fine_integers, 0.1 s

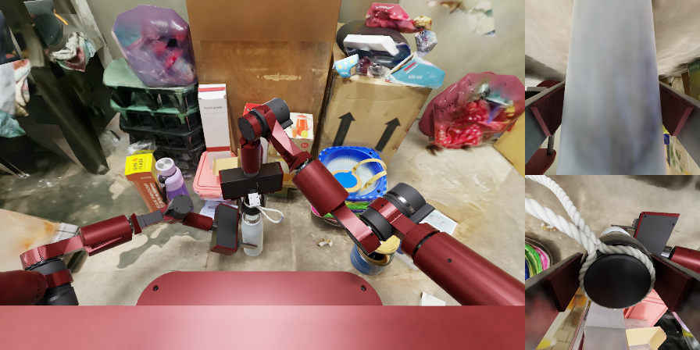R 506 24 308, 1 1 -100, -21 98 1, 61. L 503 27 105, 2 -84 -54, 100 2 1, 73. Base. Camera 91 -2 928, 65 -1 -76, 0 -100 1
50623,2419,30762,-3239,31138,112,6114,50297,2748,10510,16036,16271,-8621,7273,0,0,0

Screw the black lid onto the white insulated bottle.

50161,2618,27374,-3275,31186,-6,1941,50144,2848,10232,16080,16283,-8661,3166,0,0,0
